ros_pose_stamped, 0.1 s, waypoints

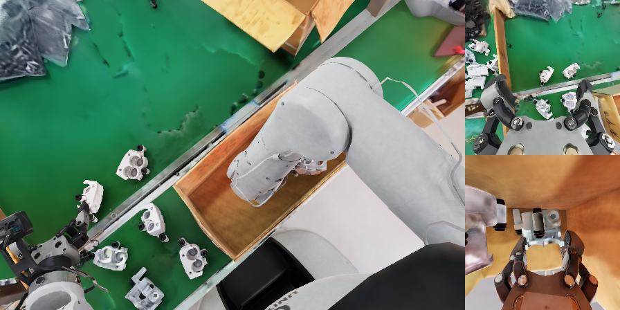R 353 -314 69, 21 -78 -59, 97 26 0, 73. L 461 244 249, 81 -13 -57, -13 -99 3, 120. Camera 229 -9 958, 18 -13 -98, -60 -80 0
right_pose: {position: {x: 0.3535, y: -0.3140, z: 0.0685}, orientation: {x: 0.543, y: 0.706, z: -0.277, w: 0.361}}
right_gripper: {position: 0.0731}
left_pose: {position: {x: 0.4607, y: 0.2442, z: 0.2485}, orientation: {x: 0.885, y: -0.051, z: 0.460, w: 0.045}}
left_gripper: {position: 0.1202}

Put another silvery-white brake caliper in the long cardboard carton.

right_pose: {position: {x: 0.3524, y: -0.3139, z: 0.0674}, orientation: {x: 0.544, y: 0.706, z: -0.278, w: 0.357}}
right_gripper: {position: 0.0936}
